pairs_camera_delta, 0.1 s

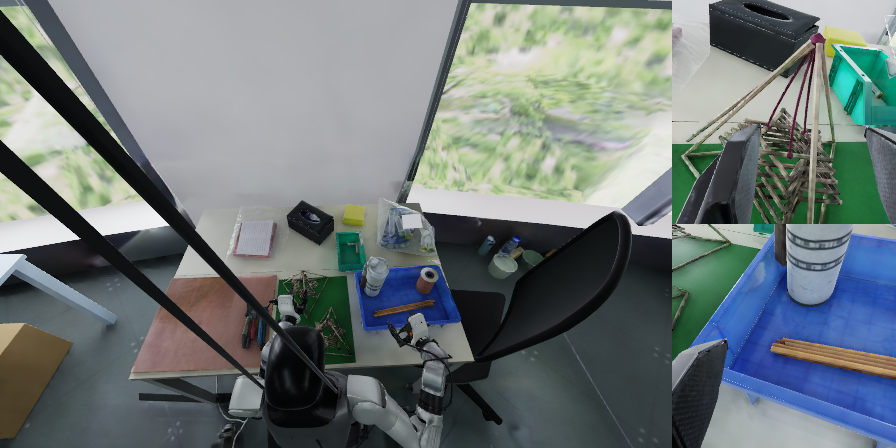R 217 325 862, -39 -35 85, 91 -30 29, 82. L -136 243 920, 16 -65 75, 97 -1 -22, 49. Camera 1002, 0 -66 -75

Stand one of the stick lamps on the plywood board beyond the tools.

R: position x=+0 y=+0 z=+0 | L: position x=+4 y=+1 z=-2 rotation rx=+0.1 ry=+0.5 rz=+0.3 grip=+1
